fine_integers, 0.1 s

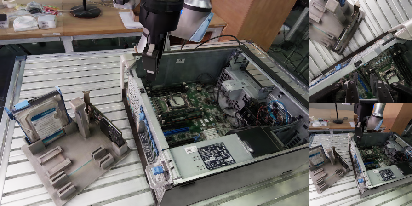R 402 -157 231, 0 0 -100, -85 53 0, 25. Camera 751 -300 512, -64 29 -71, 31 94 11
40187,-15729,23078,15284,-27433,-41,2513

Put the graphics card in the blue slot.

40649,-25485,22020,8960,-30090,-69,3839
